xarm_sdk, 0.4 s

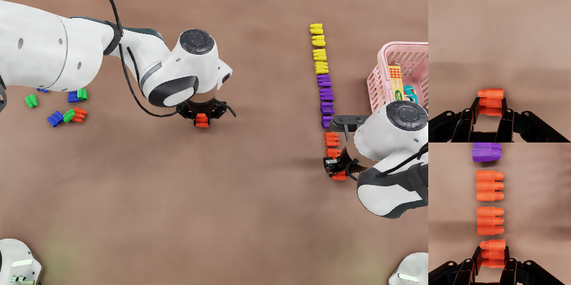R 278 -339 16, 0 0 -100, 4 -100 0, 36. L 427 49 15, 0 0 -100, 3 -100 0, 36. Camera -2 0 892, 38 1 -93, 3 -100 0
right.set_servo_cartesian([278.1, -339.4, 15.9, -179.8, 0.1, 2.4])
right.set_gripper_position(340)
left.set_servo_cartesian([426.7, 49.0, 14.7, -179.9, 0.0, 2.0])
left.set_gripper_position(340)

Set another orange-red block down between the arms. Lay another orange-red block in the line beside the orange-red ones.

right.set_servo_cartesian([279.7, -337.6, 17.9, -179.8, 0.0, 2.2])
right.set_gripper_position(0)
left.set_servo_cartesian([425.8, 50.5, 15.8, -179.8, -0.1, 1.9])
left.set_gripper_position(3)
